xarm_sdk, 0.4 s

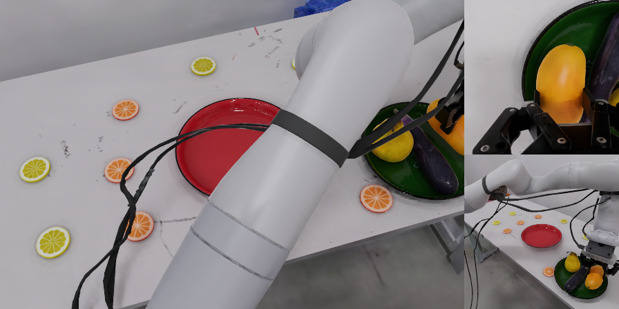R 577 -277 71, 5 -3 -100, -63 78 -6, 53. Camera -2 3 707, 56 15 -81, 19 -98 -4
arm.set_servo_cartesian([577.1, -276.9, 70.9, -176.6, 1.1, -141.0])
arm.set_gripper_position(506)

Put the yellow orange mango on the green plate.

arm.set_servo_cartesian([578.5, -275.7, 63.5, -177.3, 0.8, -140.6])
arm.set_gripper_position(402)
